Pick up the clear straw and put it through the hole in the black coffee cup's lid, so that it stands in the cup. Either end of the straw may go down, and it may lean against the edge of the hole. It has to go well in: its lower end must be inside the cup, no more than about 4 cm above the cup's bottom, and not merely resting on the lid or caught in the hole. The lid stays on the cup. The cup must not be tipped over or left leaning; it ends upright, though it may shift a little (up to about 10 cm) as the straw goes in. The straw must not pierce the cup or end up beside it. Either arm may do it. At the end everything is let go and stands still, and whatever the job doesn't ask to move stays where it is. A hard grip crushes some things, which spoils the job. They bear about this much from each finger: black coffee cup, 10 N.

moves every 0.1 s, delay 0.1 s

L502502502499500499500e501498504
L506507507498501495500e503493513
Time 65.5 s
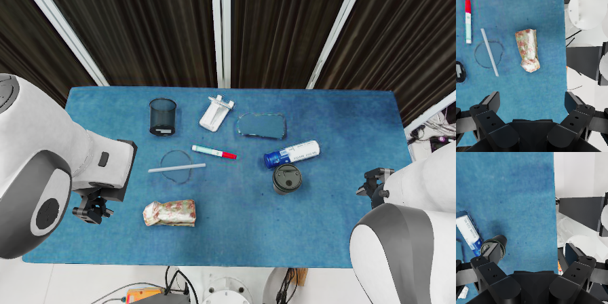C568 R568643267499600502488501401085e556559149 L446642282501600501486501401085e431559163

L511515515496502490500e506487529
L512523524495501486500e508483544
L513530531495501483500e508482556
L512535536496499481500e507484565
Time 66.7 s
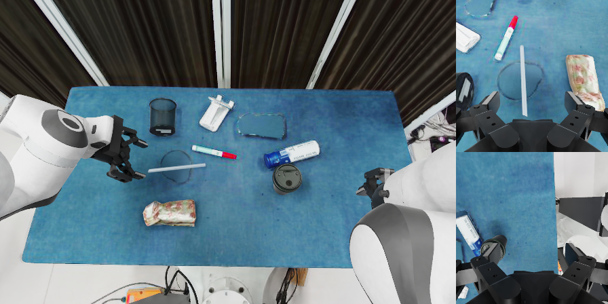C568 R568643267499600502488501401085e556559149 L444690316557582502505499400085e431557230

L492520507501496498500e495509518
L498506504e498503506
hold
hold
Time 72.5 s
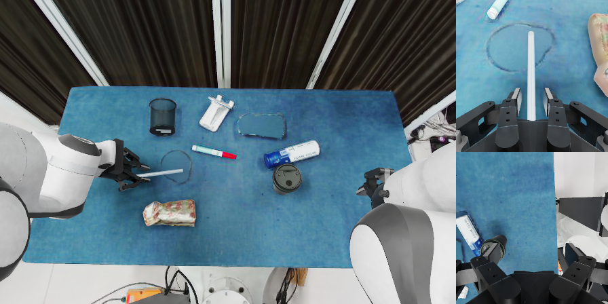C568 R568643267499600502488501401085e556559149 L439715315558581506512499401031e427567249

L502502501
L502502501
L502502501
L502502501
L502502501
L502502501
L502502501
L502502501
L502502501
L502502501
L502502501
L502502501
L502502501
L502502501
L502502501500500499470
L502502501500500499470
L502502501500500500473
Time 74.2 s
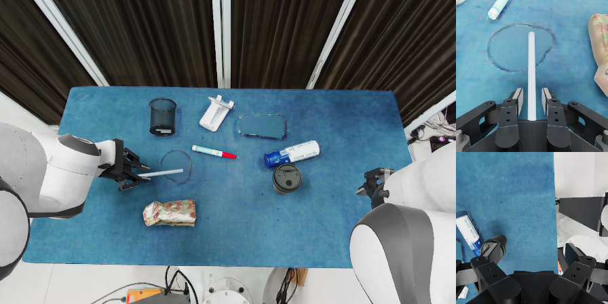C568 R568643267499600502488501401085e556559149 L439715315558581507512500401023e427568249

L503503498500501500482
L503503499500501500490
L502503499500500500490
L502503499500500500490
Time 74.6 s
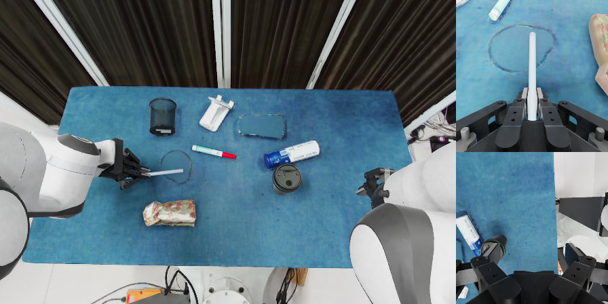C568 R568643267499600502488501401085e556559149 L439715316558581507512500401010e427567248

L502503499
L502503499
L502503499
L502503499
L502503499
L502503499
L502503499
L502503499
L502503499
L502503499
L502503499
L502503499
L502503499
L502503499
L502503499
L502503499
L502503499
L503490499499498502490
L504476499499496505490
L509457498498492509490
L512447497497488511490
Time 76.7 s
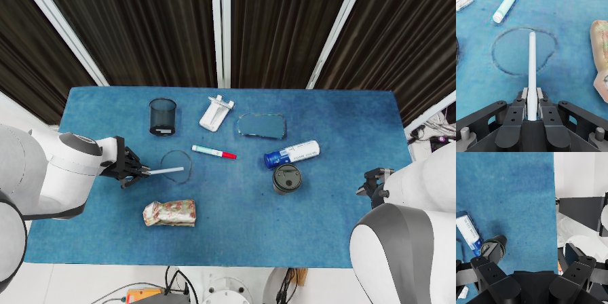C568 R568643267499600502488501401085e556559149 L439712316556583508515500401010e428565246

L516452495496487512490
L519459495496487512490
L521464495495487512490
L523465495495487512490
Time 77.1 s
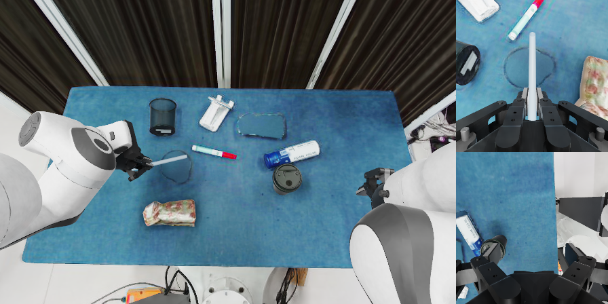C568 R568643267499600502488501401085e556559149 L447691315537592514535500406010e436554224

L525468494494487512490
L525471494493487512490
L527474494492487511490
L528473495492487511490
